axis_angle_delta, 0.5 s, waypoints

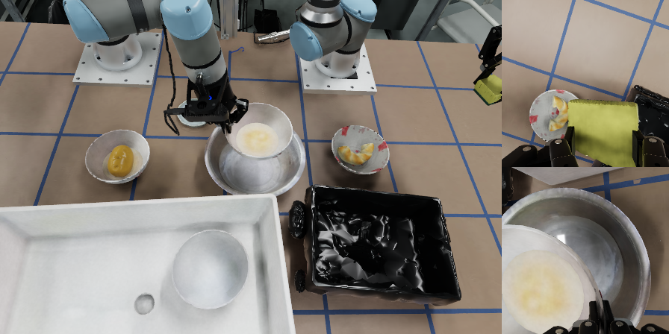R 404 3 175, 1 21 -98, -8 -97 -21, 8. L 436 507 366, 0 0 -100, 94 35 0, 47. Camera 870 18 798, -50 6 -86, 1 100 6

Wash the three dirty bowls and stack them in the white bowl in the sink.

right position: 1.0 0.7 0.6; rotation: 0.31 -0.95 0.01 0.2; gripper: 0.0
left position: 0.0 0.0 0.0; gripper: 0.7
